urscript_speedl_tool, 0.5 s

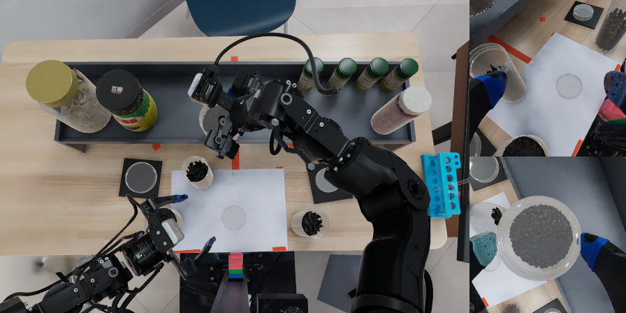R -35 607 202, -46 87 20, 40 0 92, 78. L -79 671 12, 74 44 51, 57 2 -82, 94. Camera 848, -1 98 20, 100 1 0

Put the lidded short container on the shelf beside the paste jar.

speedl(in_tool([0.075, 0.020, 0.070, 0.00, -0.02, 0.01]), a=5) # right
rq_move(82) # right
speedl(in_tool([-0.055, 0.001, -0.037, 0.14, -0.08, -0.09]), a=5) # left
rq_move(0) # left
